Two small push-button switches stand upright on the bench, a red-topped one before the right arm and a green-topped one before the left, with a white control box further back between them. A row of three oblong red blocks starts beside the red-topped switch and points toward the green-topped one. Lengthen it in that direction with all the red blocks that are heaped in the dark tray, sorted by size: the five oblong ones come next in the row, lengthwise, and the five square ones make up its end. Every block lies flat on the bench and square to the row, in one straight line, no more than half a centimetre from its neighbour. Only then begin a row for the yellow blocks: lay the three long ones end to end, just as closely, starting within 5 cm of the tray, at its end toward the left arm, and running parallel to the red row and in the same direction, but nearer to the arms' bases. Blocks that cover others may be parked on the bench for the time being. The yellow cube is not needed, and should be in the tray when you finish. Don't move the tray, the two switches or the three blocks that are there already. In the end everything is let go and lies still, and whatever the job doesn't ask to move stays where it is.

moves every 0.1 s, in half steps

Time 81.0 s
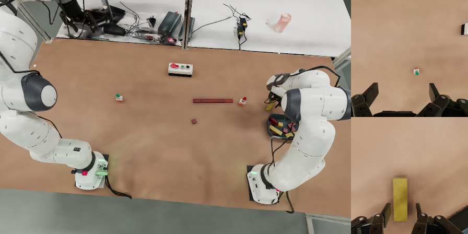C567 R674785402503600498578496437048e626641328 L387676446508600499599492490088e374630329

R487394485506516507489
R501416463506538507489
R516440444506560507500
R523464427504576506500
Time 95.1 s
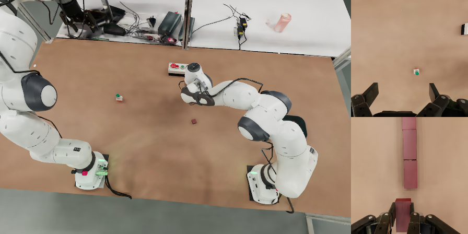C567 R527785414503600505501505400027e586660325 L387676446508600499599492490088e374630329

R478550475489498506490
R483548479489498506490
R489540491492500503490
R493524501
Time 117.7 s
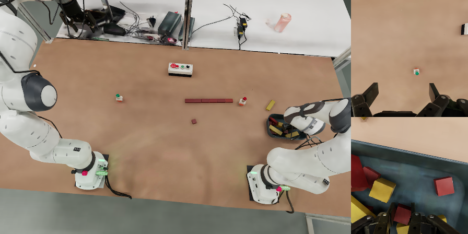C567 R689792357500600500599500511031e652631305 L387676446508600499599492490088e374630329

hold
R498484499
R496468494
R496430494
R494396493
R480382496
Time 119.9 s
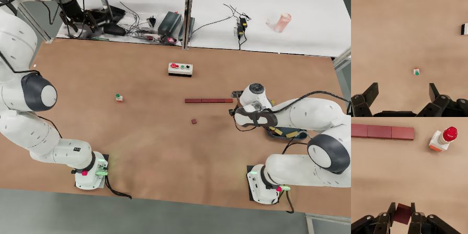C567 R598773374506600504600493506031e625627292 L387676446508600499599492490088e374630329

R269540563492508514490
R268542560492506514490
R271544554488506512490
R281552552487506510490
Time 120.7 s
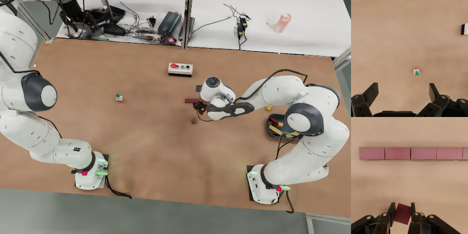C567 R544780386500600504600500504031e618641325 L387676446508600499599492490088e374630329

R420596528491504500490
R449586521492504499490
R466574513494504499490
R478554506494504499490
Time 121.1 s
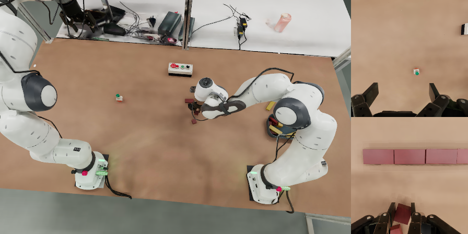C567 R539788388500600502600500503031e614647332 L387676446508600499599492490088e374630329

R484538502
R483530499
R483528499
R483528499
R483528499
R483528499
R482528501
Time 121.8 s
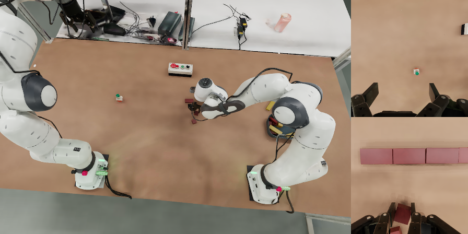C567 R539789388500600501600500503031e613649333 L387676446508600499599492490088e374630329

R482524501
R487518501
R493508501
hold
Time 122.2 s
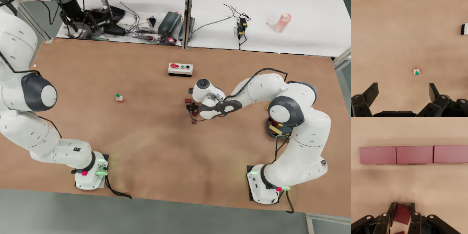C567 R537793388500600500600500502031e611651335 L387676446508600499599492490088e374630329

R502494501
R505494498
R503494497
R505494498
R503494497
R505494498
R505494498
R505494498
R505494498
R505494498
R505494498
R503494497
R504496495
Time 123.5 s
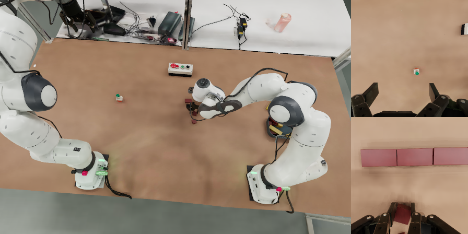C567 R537792389500600500600500502030e611651335 L387676446508600499599492490088e374630329

R504498495
R503498493
R503500493
R502500495
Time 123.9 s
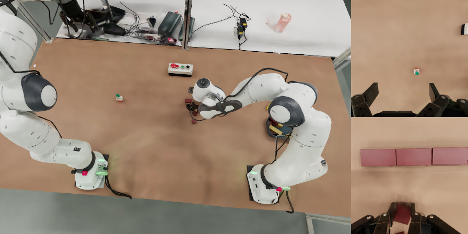C567 R537792389500600500600500502030e611651335 L387676446508600499599492490088e374630329

R502500496
hold
hold
hold
hold
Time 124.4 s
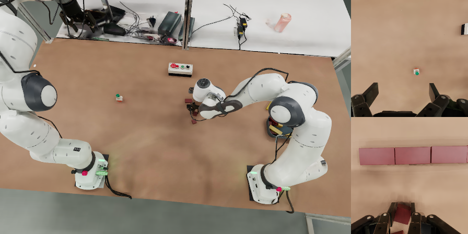C567 R537792388500600500600500501030e611651335 L387676446508600499599492490088e374630329

R498500499500500500520
R498500499500500500520
R498500499500500500520
R498500499500500500515
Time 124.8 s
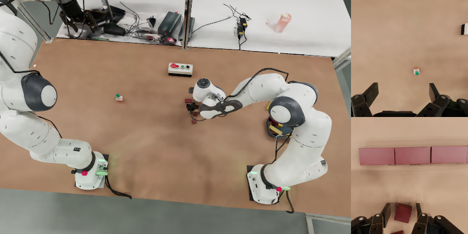C567 R537792388500600500600500501049e611651335 L387676446508600499599492490088e374630329

hold
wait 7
R503486497
R507470494
R520444494500498500495
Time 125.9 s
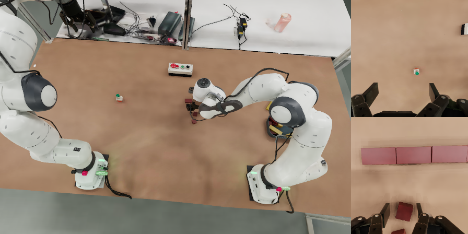C567 R537790388500600499600500501050e612649333 L387676446508600499599492490088e374630329

R534424491501498498495
R580422492501496498495
R620432489502496496500
R660452483502494496500
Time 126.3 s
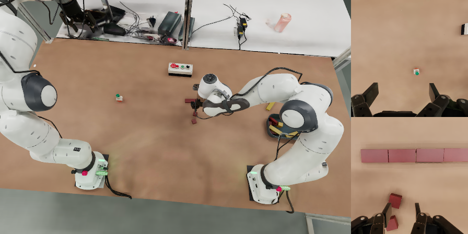C567 R546780387500600499600500503045e617642326 L387676446508600499599492490088e374630329

R685468476502494495500
R692478471504492495500
R688482471505490498500
R683482471507490499500
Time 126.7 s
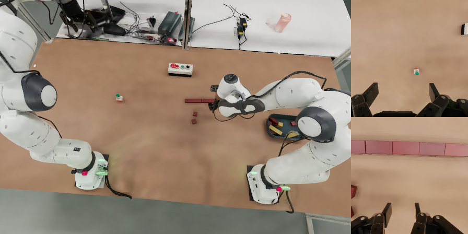C567 R575778383503600497600498507045e625634314 L387676446508600499599492490088e374630329

R682480473508490497500
R681480477511488496500
R679478480511488496500
R680478483511488496500
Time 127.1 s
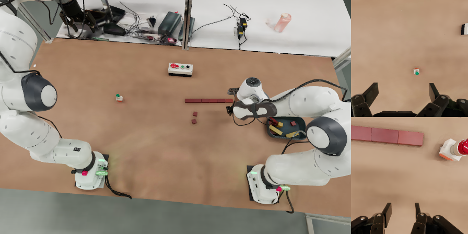C567 R602777378504600497599496512045e629629302 L387676446508600499599492490088e374630329

R679478485509488495500
R678478487509488495500
R678478488509488495500
R677480490509486495500
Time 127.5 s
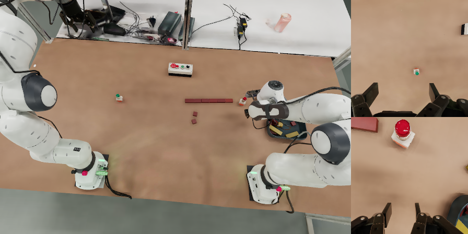C567 R630776374506600498598494517045e631627293 L387676446508600499599492490088e374630329

R677480490509486495500
R679480489509486495500
R683480491508486492500
R686482490508486491500
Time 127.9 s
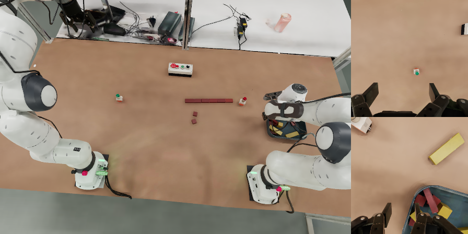C567 R657774370506600500597494522045e634626289 L387676446508600499599492490088e374630329

R688482491507486490500
R688488491507486490500
R691492492504486491500
R685508501504488491500
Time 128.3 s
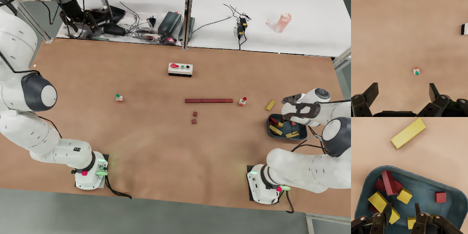C567 R683772365509600503596491526045e639626289 L387676446508600499599492490088e374630329

R680526507501488492500
R644562520501490494500
R609590530497492497500
R572598534497492497500
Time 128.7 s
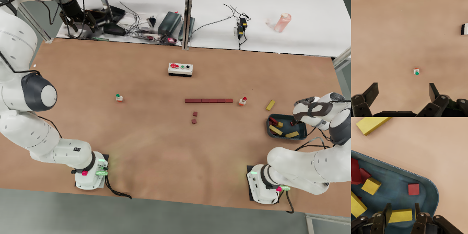C567 R700776363510599505596489527045e647628295 L387676446508600499599492490088e374630329

R548596534497492497500
R536576531497494497500
R532554527497496497500
R528530521
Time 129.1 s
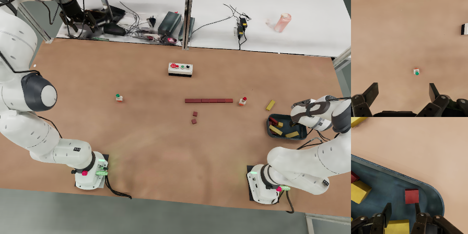C567 R702786364509600503595490529045e654631304 L387676446508600499599492490088e374630329

R524514515501498494500
R522510514501498494500
R522508514501498494500
R520510515
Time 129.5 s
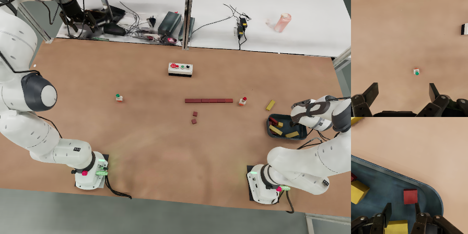C567 R703786364509600503595490529045e655632305 L387676446508600499599492490088e374630329

R518510514
R518510514
R518510514
R515510515
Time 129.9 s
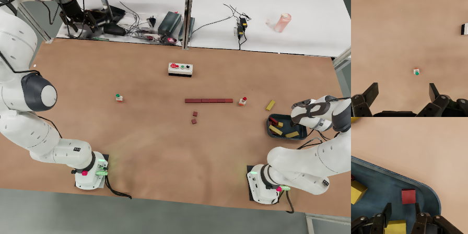C567 R704786365511599504595488529045e655632305 L387676446508600499599492490088e374630329

R511510514
R508510512
R505508509
R503504503
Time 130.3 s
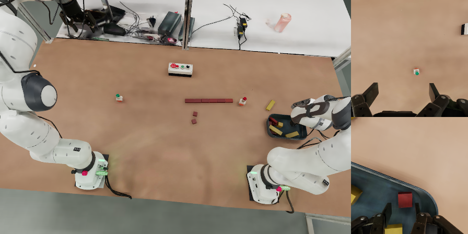C567 R705788366512599503595488530045e657633307 L387676446508600499599492490088e374630329

hold
R499496497
R499494497
R499494497
R497494497
R497494497
R497494497
R497494497
R497494497
R497494497
R497494497
R497494497
R497494497
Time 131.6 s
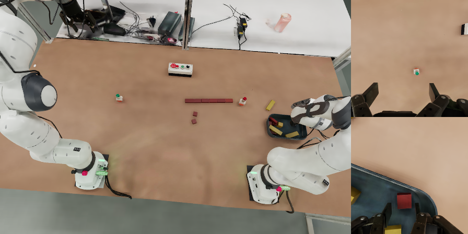C567 R706788367512599503595488530045e657633308 L387676446508600499599492490088e374630329

R497496497
R495498496
R495500496
R497500497
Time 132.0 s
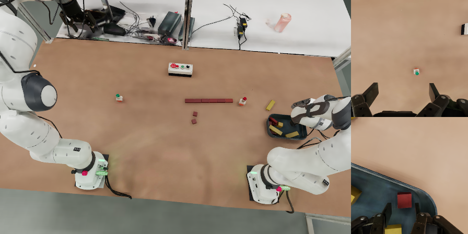C567 R705787367512599504595488530045e657633307 L387676446508600499599492490088e374630329

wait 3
R501506503
R505510504
R504514506
R506520507
R506526507
R508530508
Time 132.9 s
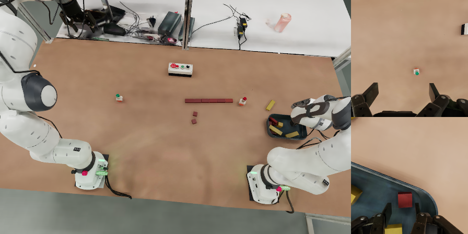C567 R705787366512599504594487530045e656633307 L387676446508600499599492490088e374630329

R508534508
R509536508
R507532505
R504528502
